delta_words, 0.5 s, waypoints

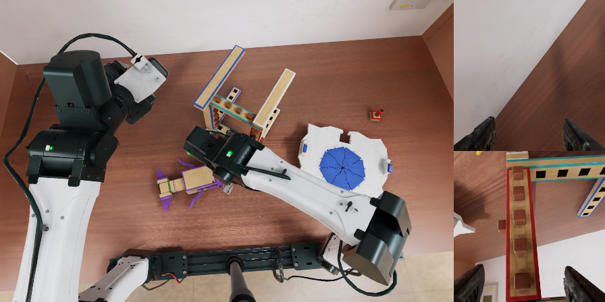R 55 606 229, 28 77 57, -85 -8 52, 56. L -189 428 307, 4 53 85, 62 65 -43, 45. Camera 786, 0 95 32, 100 0 0

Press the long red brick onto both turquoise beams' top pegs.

R right 8 down 7 away 11 tipaway 3 ccw 1 tipright 7 open 1 L down 7 away 1 tipnear 1 open 1
